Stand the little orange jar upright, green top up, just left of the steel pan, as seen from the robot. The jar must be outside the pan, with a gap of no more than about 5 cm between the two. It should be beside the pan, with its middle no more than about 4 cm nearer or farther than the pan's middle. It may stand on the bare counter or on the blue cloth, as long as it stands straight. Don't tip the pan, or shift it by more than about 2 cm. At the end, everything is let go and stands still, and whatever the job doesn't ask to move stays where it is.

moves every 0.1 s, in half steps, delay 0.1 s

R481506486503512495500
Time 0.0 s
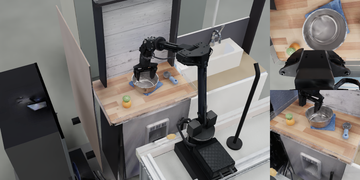C545 R510723492490599489406487469052

R458514469502526492500
R444520454504524490500
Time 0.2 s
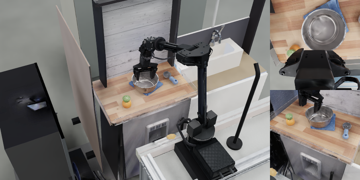C545 R509723492491599490403489478052

R440524449505518491500
R446522455504514493500
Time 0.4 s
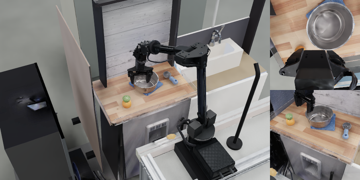C545 R504725488493600494401492487052

R459518463500510496500
R467518470500510496500
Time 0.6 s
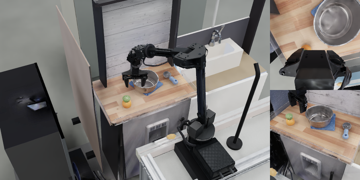C545 R499726485494600496401494492052

R472518476500508496500
R476518478500506496500
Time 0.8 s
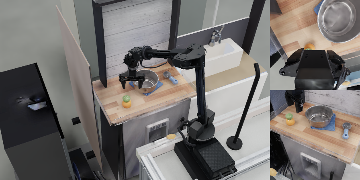C545 R496726483495600498400495496052

R481516481499506497500
R483514482499506497500
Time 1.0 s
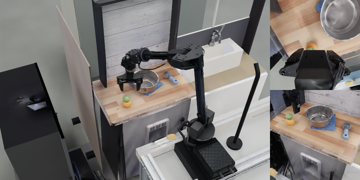C545 R495727481496600499400496498052

R485514486499506497500
R485514486499504497500
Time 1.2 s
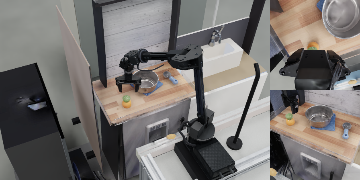C545 R493728480496600499400496500052

R485514486499506497500
R485512486
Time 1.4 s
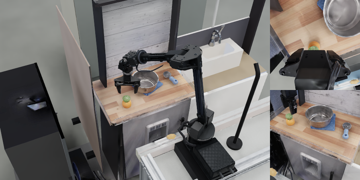C545 R493729479497600499400497502052

R489510491
R494506494
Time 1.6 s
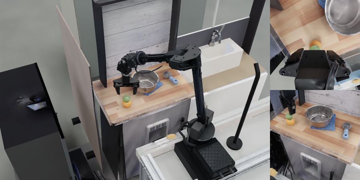C545 R492730479498600500400498502052

R495506497
R495506497
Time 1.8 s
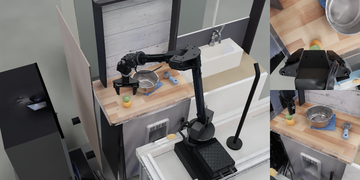C545 R492730478498600500400498502052

R496506495
R495504497
R497504498
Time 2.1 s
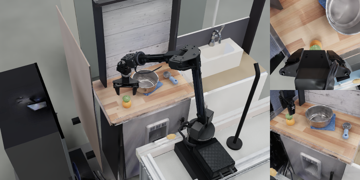C545 R491730478498600499400498503052

hold
hold
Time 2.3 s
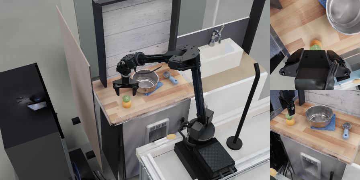C545 R491730478498600499400498503052

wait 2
R500520496
R504540490
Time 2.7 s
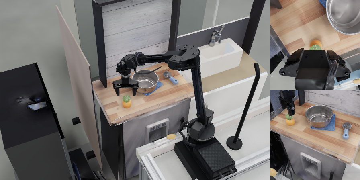C545 R491731478498600500400498503052

R506550490
R507550493
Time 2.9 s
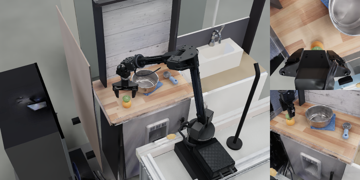C545 R491735478497600501400497502052

R505530496499502497470
R505512496499500497470
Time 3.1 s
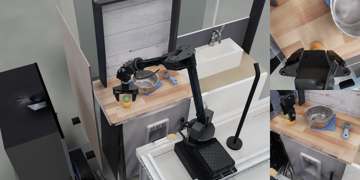C545 R491739478497600500400497503046

R502504497498500499483
R504502498498500499492
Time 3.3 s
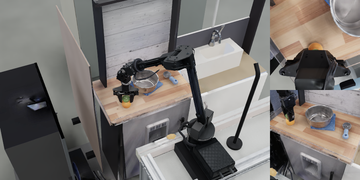C545 R491739477498600500400498503031

R503502499498498499492
R503502499498498499492
R503484499
R502464501
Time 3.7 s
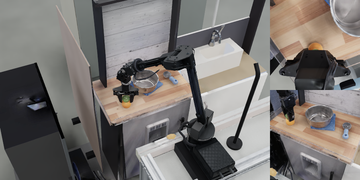C545 R491739477498600500400498503031

R498442511
R493428519
